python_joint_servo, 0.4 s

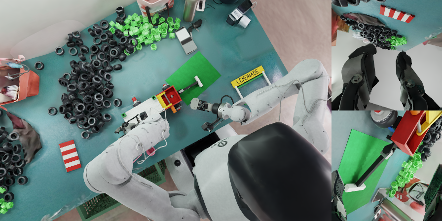R joints -15 -40 -40 -124 -117 0 44, 292 -51 111, 56 56 -62, 36 51 78, 110. L joints -35 -67 63 -120 18 6 -78, 341 355 225, 23 71 -67, -96 7 -26, 25. Camera 296 130 1265, 4 -2 -100, -48 -88 0
right.servo_j([-0.255, -0.706, -0.697, -2.173, -2.048, -0.002, 0.772])
right.gripper.move(0.110)
left.servo_j([-0.610, -1.178, 1.095, -2.090, 0.308, 0.112, -1.369])
left.gripper.move(0.025)

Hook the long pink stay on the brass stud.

left.servo_j([-0.705, -1.142, 1.237, -2.193, 0.271, 0.147, -1.276])
left.gripper.move(0.026)
